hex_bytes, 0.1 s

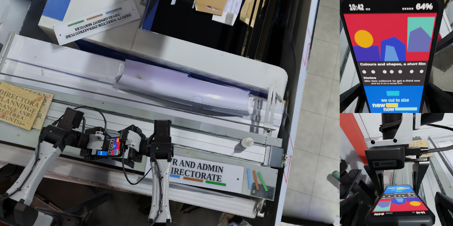R -189 989 70, -95 30 7, 13 18 97, 98. L -246 1055 69, 68 71 -17, -12 -12 -99, 78. Camera 1223, 0 98 19, 100 0 0

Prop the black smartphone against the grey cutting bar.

8028117E07F88087DF012807803800800800800625
